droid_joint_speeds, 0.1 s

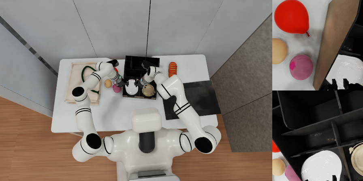R joints 116 110 -60 50 49 38 15, 413 18 110, 11 27 -96, -36 -89 -29, 19. L joints -65 -90 -46 -43 -97 66 150, 423 108 111, 3 -30 -95, 9 -95 30, 19. Camera -40 37 1278, 34 0 -94, -4 -100 -1

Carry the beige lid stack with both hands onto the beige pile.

[0.43, -0.31, 0.30, 0.90, 0.15, -0.31, -0.33, 0.68, 0.30, 0.47, 0.05, -1.15, 0.11, -0.03, -0.63, 0.69]
